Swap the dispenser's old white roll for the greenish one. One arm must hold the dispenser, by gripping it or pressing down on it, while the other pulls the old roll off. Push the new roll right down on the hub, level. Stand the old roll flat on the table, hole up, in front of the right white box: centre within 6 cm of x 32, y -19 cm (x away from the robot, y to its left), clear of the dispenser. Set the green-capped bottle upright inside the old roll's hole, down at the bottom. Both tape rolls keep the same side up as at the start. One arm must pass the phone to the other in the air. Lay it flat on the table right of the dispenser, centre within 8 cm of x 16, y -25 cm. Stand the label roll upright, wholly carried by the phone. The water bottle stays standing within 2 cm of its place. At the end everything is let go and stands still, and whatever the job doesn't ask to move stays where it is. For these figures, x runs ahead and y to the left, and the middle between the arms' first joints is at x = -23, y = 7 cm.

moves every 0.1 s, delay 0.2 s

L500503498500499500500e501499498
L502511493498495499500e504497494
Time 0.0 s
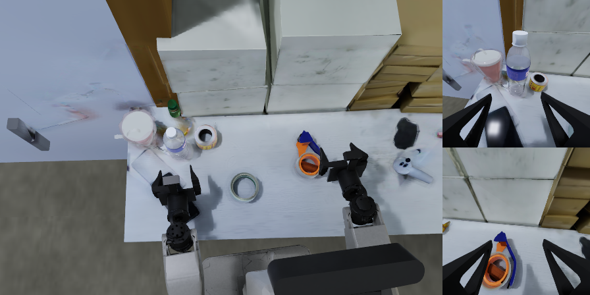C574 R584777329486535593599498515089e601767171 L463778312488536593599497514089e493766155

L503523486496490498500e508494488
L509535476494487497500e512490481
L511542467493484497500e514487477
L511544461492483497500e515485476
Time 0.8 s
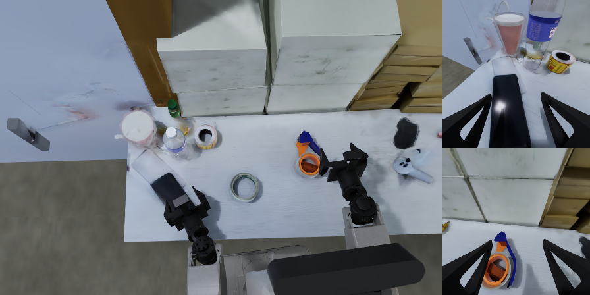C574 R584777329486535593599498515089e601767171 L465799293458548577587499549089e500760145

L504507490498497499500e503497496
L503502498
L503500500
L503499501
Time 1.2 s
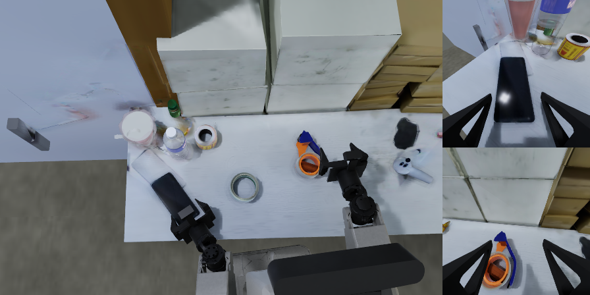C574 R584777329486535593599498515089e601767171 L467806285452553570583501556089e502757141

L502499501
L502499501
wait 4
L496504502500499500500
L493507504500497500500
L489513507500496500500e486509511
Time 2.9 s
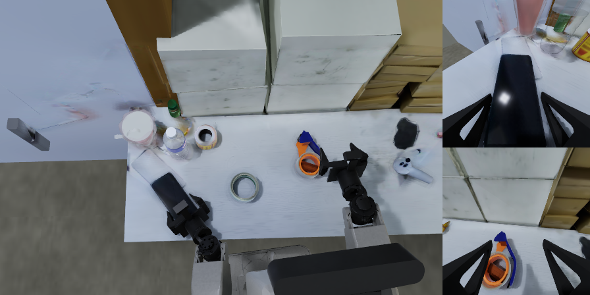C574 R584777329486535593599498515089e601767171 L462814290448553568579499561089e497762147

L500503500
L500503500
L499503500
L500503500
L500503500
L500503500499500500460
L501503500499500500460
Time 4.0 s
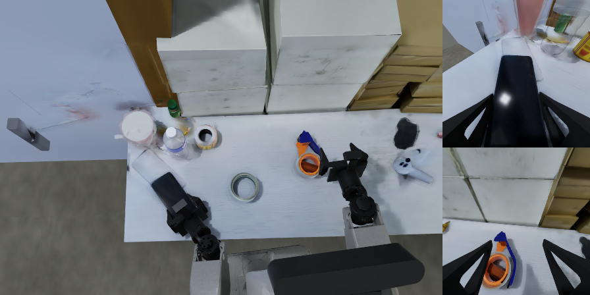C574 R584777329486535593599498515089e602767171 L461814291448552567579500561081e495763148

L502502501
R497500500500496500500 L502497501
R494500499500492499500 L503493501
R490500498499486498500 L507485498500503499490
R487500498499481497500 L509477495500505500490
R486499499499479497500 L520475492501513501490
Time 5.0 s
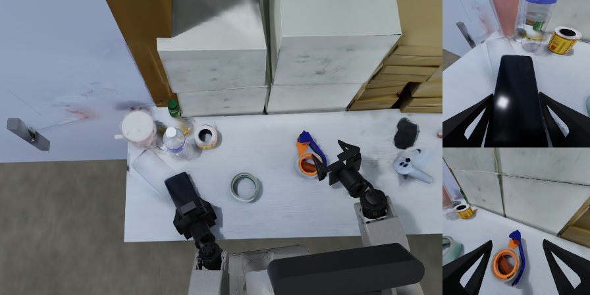C574 R576777327455538581586496550089e623766178 L472808289466555576591498542081e487759141

R484499500500477497500 L526476514503523502490
R484498500499475497500 L529475516503524502490e446499515
R484497500499474496500 L528475516504525502490e445499520
R485496501500475496500 L529474517504526502490
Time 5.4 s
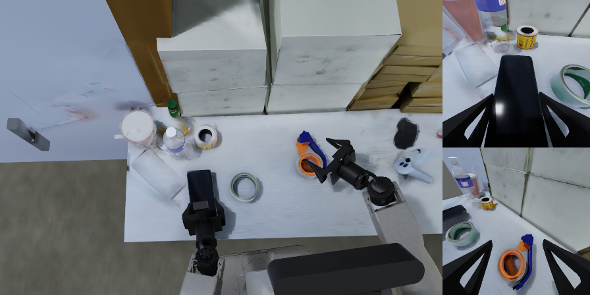C574 R568777326432541561565495575089e639763190 L484804291492556582599498511081e469756140

R485497501501475496500 L529474517504526502490
R486497502500477497500 L529474518504525501490
R488497503500478497500 L530474518504526501490
R488496504501480497500 L527475518504524501490
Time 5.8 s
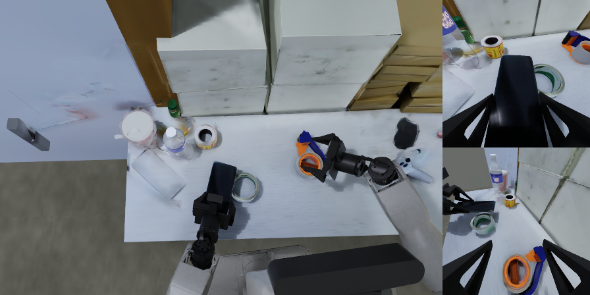C574 R560777323417545532534495594089e651759207 L497798295522556580597498474081e450756149

R488496503501481497500 L525477517504522501490
R489496503500482498500 L523479516503519501490
R489496503500482498500 L523480515503519501490
R489496504500482498500 L521480515504517500490
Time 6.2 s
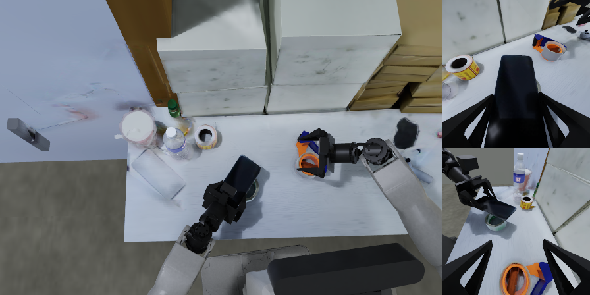C574 R554776322412548506505496600089e655757224 L509793300548555568583498444081e435757164

R489495504501482498500 L518481515504516500490
R489495505501482498500 L515483512504513500490
R488495504500482498500 L511484512504510501490
R486496504500482498500 L506488508504505500490
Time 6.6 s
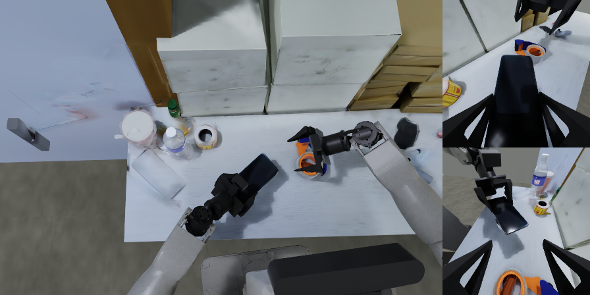C574 R550776321415550482478497597089e652755238 L518789303564554555567496426081e429757178

R484495503501481499500 L503491504503502500490
R483496502501481499500 L503493501
R483497502500482499500e488487542 L502494501
R481502498500488499500e495487532 L502494501
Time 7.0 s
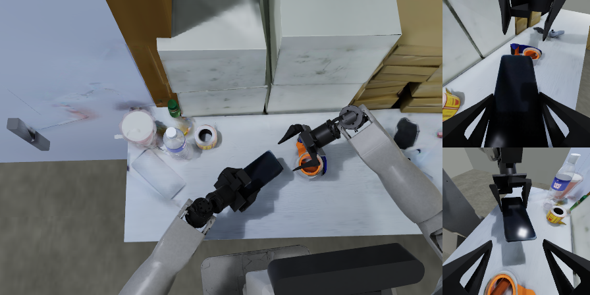C574 R545776319425552459452499588089e647754252 L520787305567554551562498421081e427757184

R482506494500492499500e498490521 L502494501
R488506497 L503494500
R491508496 L502496500
R494506496
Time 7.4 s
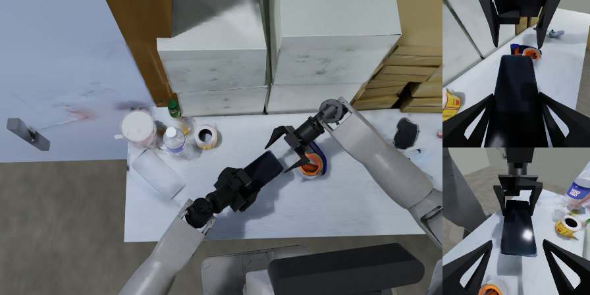C574 R537777317433553448439500579089e643752262 L520786305567554551561499421081e427757184

R497503496e504496502
R499501499e505495503
hold
R502498504
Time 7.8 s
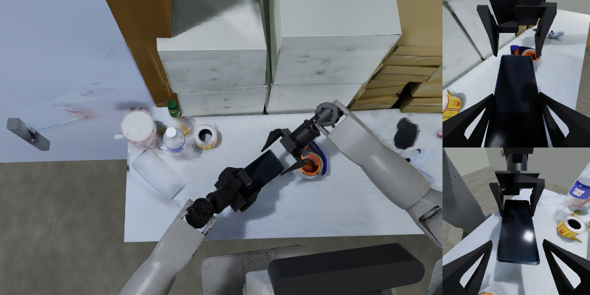C574 R535780315433552447439501579089e643752262 L521785305567553552561499421081e427757184

R501498503
hold
hold
hold
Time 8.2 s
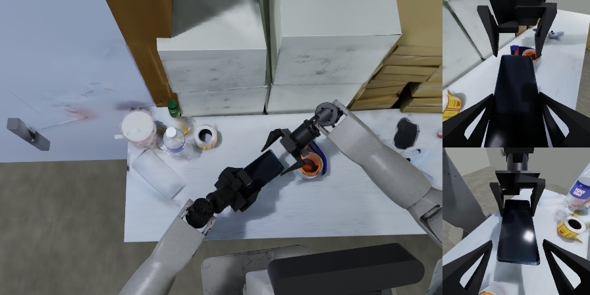C574 R535779316433553448439500579089e643751263 L521785305567553552561499421081e427757184

hold
R496502498
R493505495499500498500
R487508491498500497500
R482511488498499497500e496498507
R481511488e497497507
R487509492
R492505497
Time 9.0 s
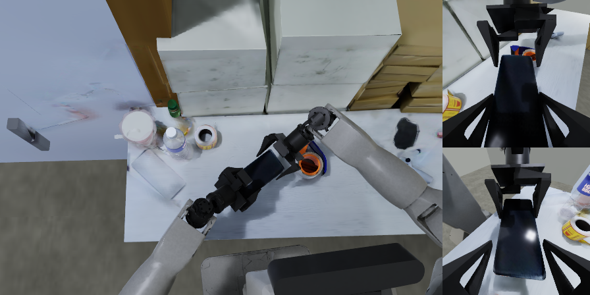C574 R531784312435554446438504578089e642751264 L521785305567553552561499421081e427757184

R492506495
R494503496500501500460
R496502496500500500460e501499501
R497502498499500500460e501498502
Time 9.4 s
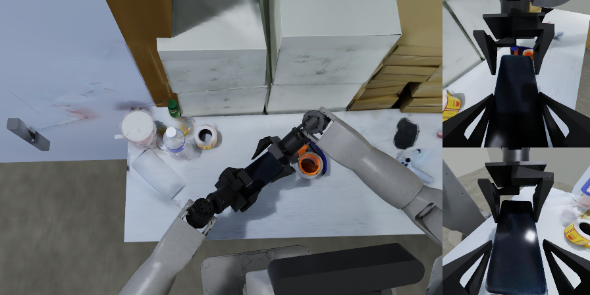C574 R528785311435554447438503579086e642751265 L521785305567553552561500421081e427757184

R498502498499500499460
R499501498500500499460
R499501498
R499501498
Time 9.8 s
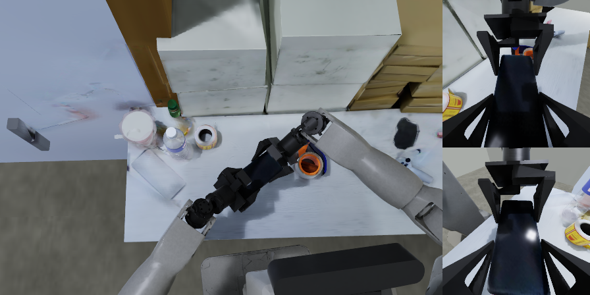C574 R528785311435554447438503579082e642750265 L520786305566554552561500421081e426757184

R499501498
hold
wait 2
R499500499500500500514
R499500500500500500510
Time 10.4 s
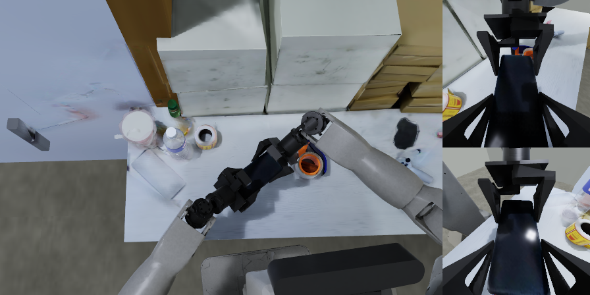C574 R528786310435554447438503579082e642750265 L520786305567554552561500421081e426757184

R499500500500500500509
hold
R501498502 L498502500
L498502500
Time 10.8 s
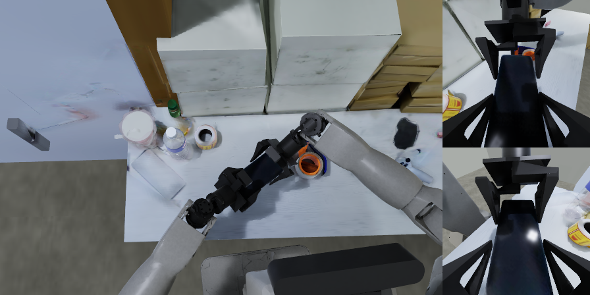C574 R527786310436555446439505579089e642750265 L521785305567553552561500421081e427757184

L498501500
R499500500
R499501500
R498503499499500500500
R497504498
R497503498499500500460
R499502499500500500460
R500501500500501500460e503497502
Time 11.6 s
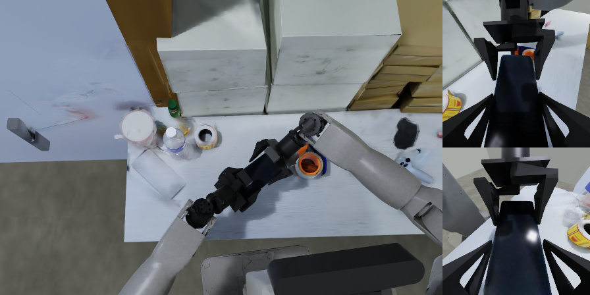C574 R527786309435554446438505579086e641751265 L520785305567553552561500421081e427757184

R500501500500500500460
R500502500500500500460
hold
hold
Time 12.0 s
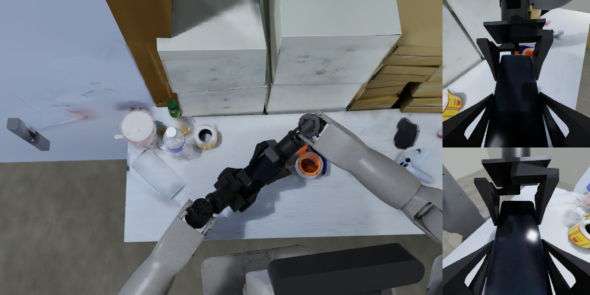C574 R526787309435554446439505579082e641751265 L520786304567554551561500421081e426757184

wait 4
L501500500500500500514
L501500500500500500509
L501500500500500500509
hold
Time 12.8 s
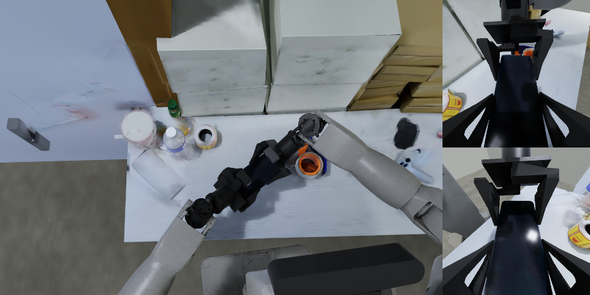C574 R526787309435554446438505579082e641750265 L520785305567553552561500421084e426757184

R499498500 L499503500
R500497501 L499502500
R500498501
L497497498
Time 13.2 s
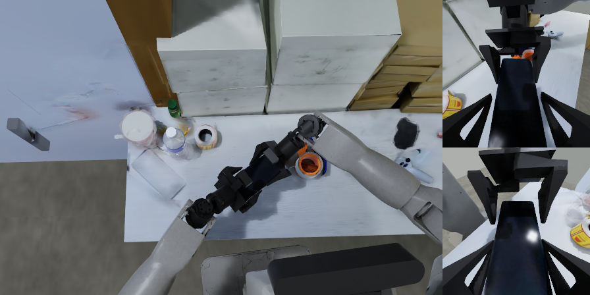C574 R526788309436554446438505578082e641750265 L521785304567553552561500421089e426757184

L494493496
R506500500500504500490 L488486491
R512501500500507500490 L484482486
R527504499500513500490 L486487486
R538510496500517499490 L490492489
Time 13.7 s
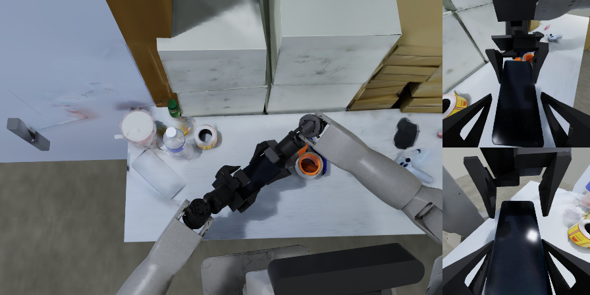C574 R527787309433554448441504580082e644750264 L518780304567552553562500421089e425755183

R543512493499518498490 L499498497499501500460
R543513491499517498490 L506503502499501501460
R539510492499517499490 L515504511499503502460
R537508492499516499490 L522505518499504502460
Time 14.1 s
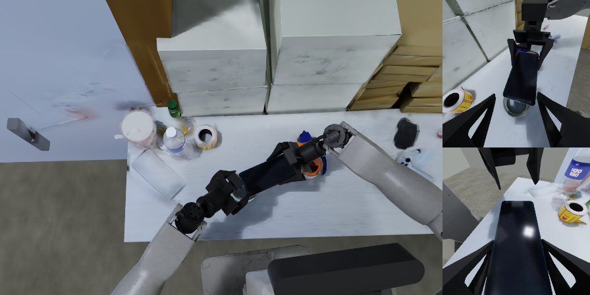C574 R540788310423554466461503592082e657746252 L515777301567553552561500421065e421752181

R537509492499515499490 L524503525499504502461
R536510493499515499490 L524503527500504503477
R534510492499515499490 L527504527500505503500
R533509491500514499490 L527504528500504503500
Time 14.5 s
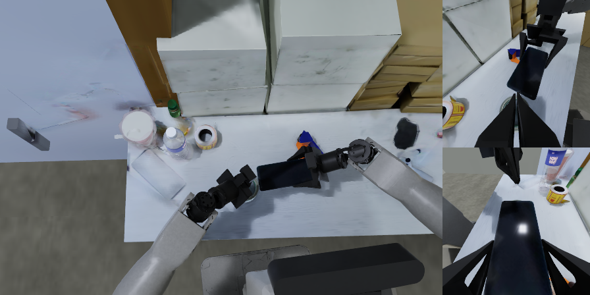C574 R553790310417554485485503599082e670740239 L524780307568556547557500418001e426757191

R532508491500513499490 L528504529499504503500
R532508492499513499490 L530504529499505503500
R533511492499513499490 L532505530499506503500
R534513493500512499490e516478476 L531505532500505503500
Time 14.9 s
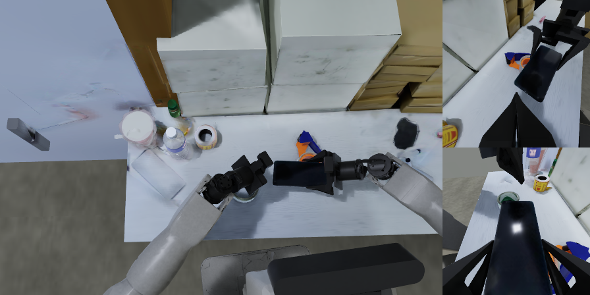C574 R566792310416555504506503600082e680731229 L535783316569560541551500414000e433762206

R537515492500512499490e515479478 L532505533499505503500
R538517492499512500490 L534505532499506504500e522498551
R539519489499512500490 L536505533499506504500e524495553
R542519491499513499490 L536505536499506504500
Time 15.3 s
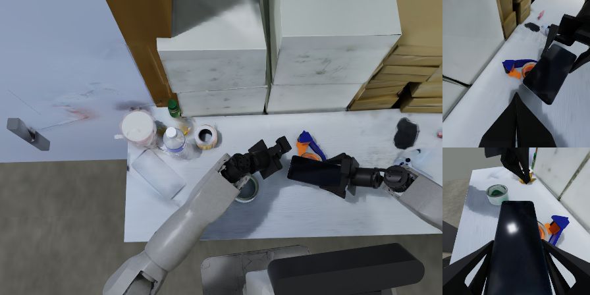C574 R578795310418554520524502597082e686722222 L547787326569564534544500410000e442764224

R542518493499513499490 L537504537499506504500
R541518493500513499490 L538504535499506504500
R543518492500513499490 L530508527499505502500
R545519492499514499490 L521512521500503502500
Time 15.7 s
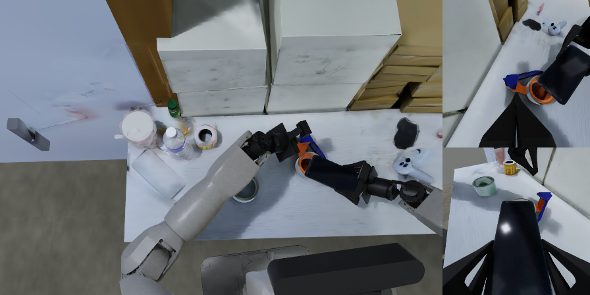C574 R594800309424554535543502590082e691712217 L561791338568569526536500407000e453762242

R541523491499511498490e504490488 L510515510
R535526492499508498490e499501486 L502518502
R524527493499505499490 L499512499
R516527494 L499506499
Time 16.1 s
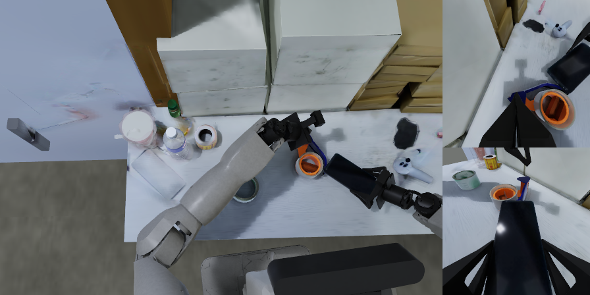C574 R609805309430554548557501582082e694706214 L570793346568570523532500405000e461760251

R508521495 L499503498
R500511500 L499503498
R498504503 L499503498
R500504503 L499503498
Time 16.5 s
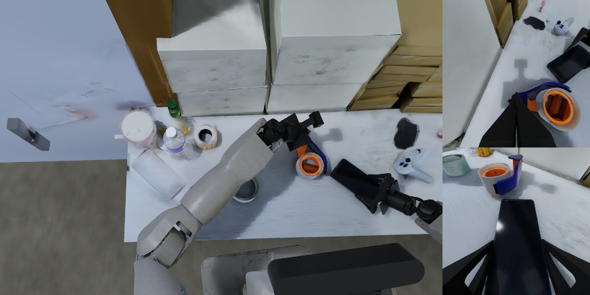C574 R615815306433556549560503580082e692710210 L569795346567570523532500405000e461760251

R501504500 L499502498e496498502
R500503499 Le496498502
R500503498
R500503498 L498498503
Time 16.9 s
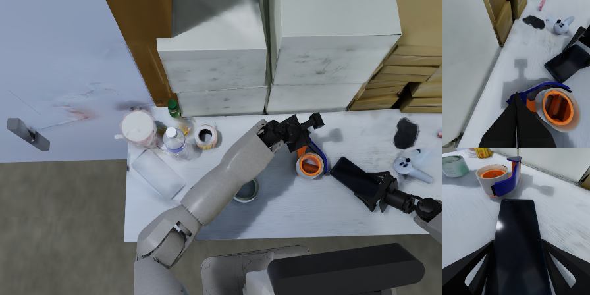C574 R615815308433555550561502579082e691712209 L570797344567571522532500405000e461760251

R501503498 L499498503
R501502498
R500502498
R500502499
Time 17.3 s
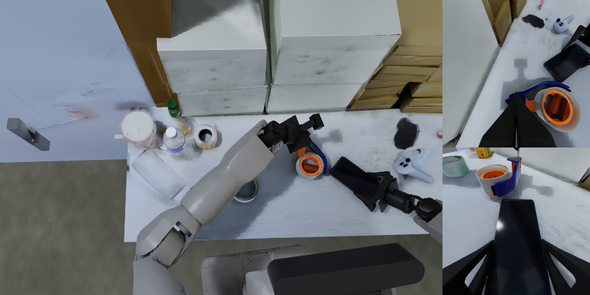C574 R615815308433555550560502580082e691712209 L570797344567571522532500405000e461760251

hold
hold
R500501498
hold
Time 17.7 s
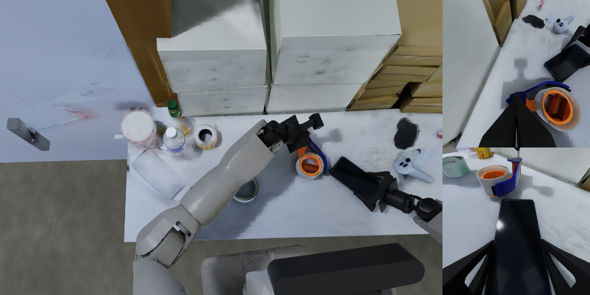C574 R614815308433555550560502580082e691713209 L570797345567570522532500405000e461760251

R501501499500500500514
R501501500500500500510
R500500500500500500509
hold
hold
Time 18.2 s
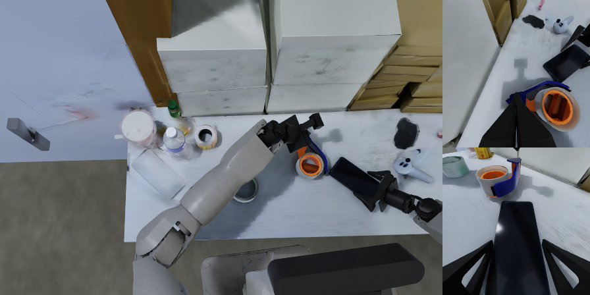C574 R615815308433554550561501580088e691713209 L570796345567570522532500405000e461760251

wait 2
R501495499
R501490499
R501486497
R502481499
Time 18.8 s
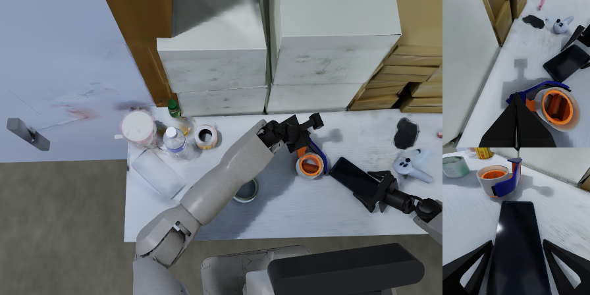C574 R614815307433555550560502580089e691712209 L570796345567570522532500405000e461760251

R499485497
R495493492
R492497491
R490498489
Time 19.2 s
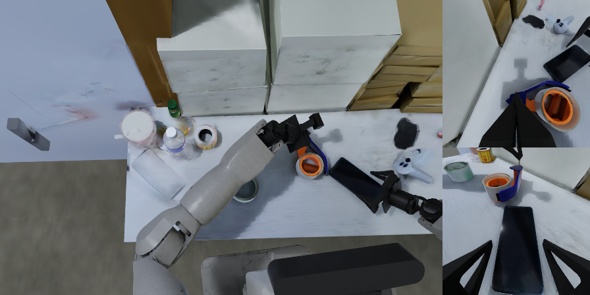C574 R615809306433555550560501580089e694705212 L570796345567570522532500405000e461760251

R490498490e503492507
R490498490e503491508
R487496489
R486492492
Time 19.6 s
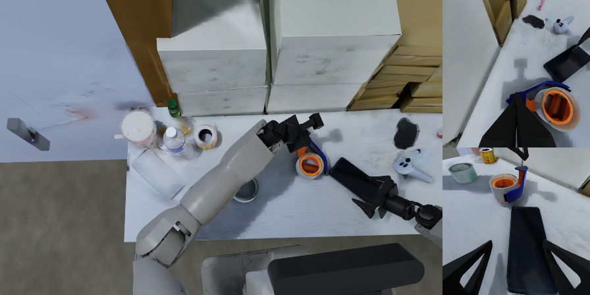C574 R611810301433555549561502580089e695703212 L570796345567570522532500405000e461760251

R479493482
R475496474 Le496497503
R476495480499497499500e501496505 Le496497504
R480495488499495498500e501497509
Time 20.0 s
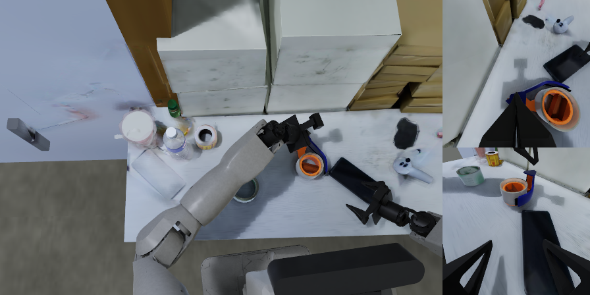C574 R604807296433554551561501579089e695702212 L570796345567570522532500405000e460760251

R486491510500491495500
R488486527502489494500
R489486529501488494500
R489488526501489495500
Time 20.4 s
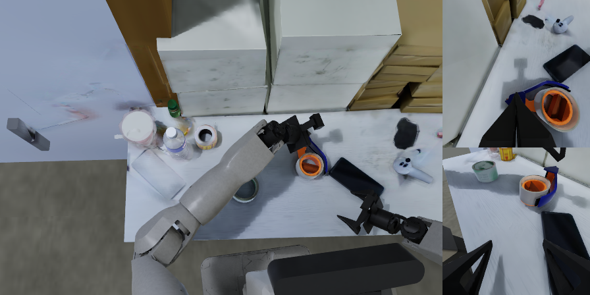C574 R596807291431559542553502585089e695702214 L570797344567570522531500405000e460759252

R489489525501490495500
R489491522500490495500
R491491522500490495500
R492490524500491496500
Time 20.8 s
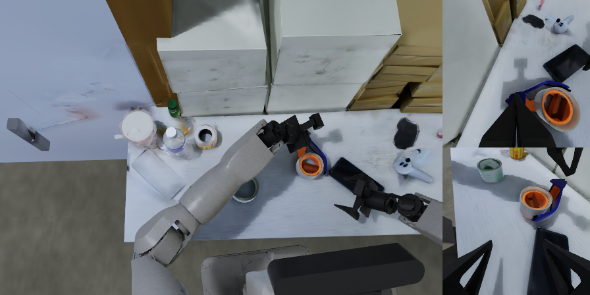C574 R592803299430565529537498593089e693707218 L570797344567571522531500405000e460759252

R492490524500492496500
R491491522501492496500
R490491521501491496500
R491491521500491496500 Le496497504
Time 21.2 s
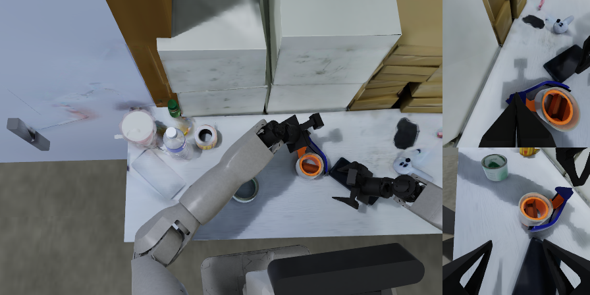C574 R589800305431570518524498597089e691713222 L570797345567570522532500405000e459759252

R491491523500492496500 Le496496504
R491490523501492496500
R491490522501492496500
R491491521501491496500
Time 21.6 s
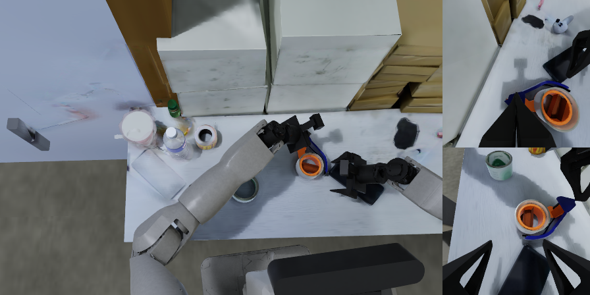C574 R585799311434574508510499599089e687720228 L570797344567570522531500405000e459758253

R491491522501491496500
R491490523500492496500
R490491522500492496500
R489492521501492496500
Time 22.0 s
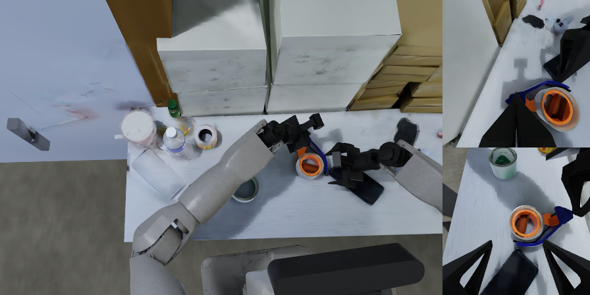C574 R582797316438578498496499600089e682725236 L570797344567571522531500405000e459758253

R487501515501495498500
R485509510501497499500
R487514503
R488513499
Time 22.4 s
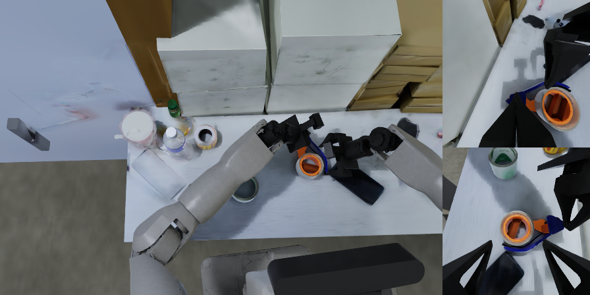C574 R578796322442581493486499599089e677730243 L570796345567570522532500405000e458758253

R494505501
R499502502 Le497497503
R501499503 Le497497503
R501499503
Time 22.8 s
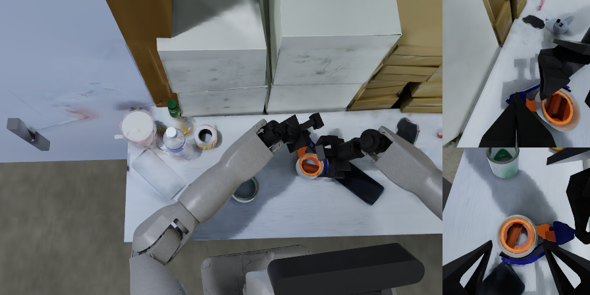C574 R574800321443581491485500599089e673734244 L570796345567570522532500405000e458758253

R501499503
R501499502
R501499502
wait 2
R499502500 L500501499
R498504499 L499503499500499500500
R497508499500499500500 L497506498500497500500
R494512497 L496508495500496500500
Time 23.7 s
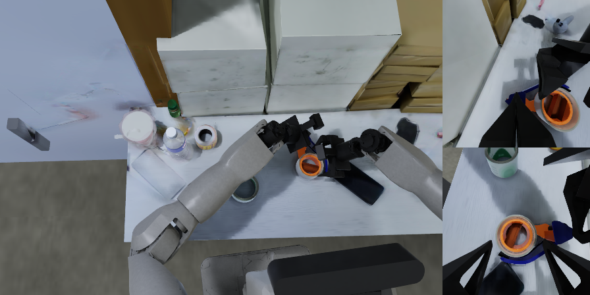C574 R574801322443582492486500599090e673734244 L570797345567571522532500405000e458758254

R490514496 L496510493499497499500
R488513496 L498510492498497499500
R490511497 L499506496
R492510498 L501502498
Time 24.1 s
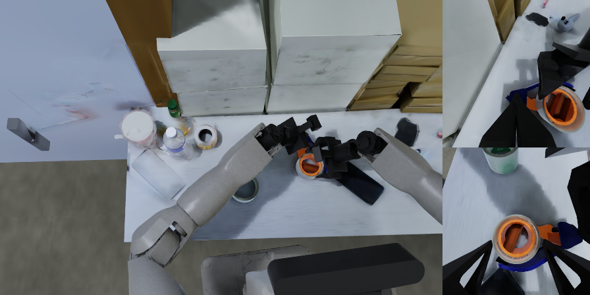C574 R573805321443582491485500599090e671736244 L568799344566570526536501407000e457759251

R495505500500499501481 L501502498
R498503499500499500481 L501503498e497498503
R499502499499500500488 L500507498e497498502
R500502499499500500488 L499509498
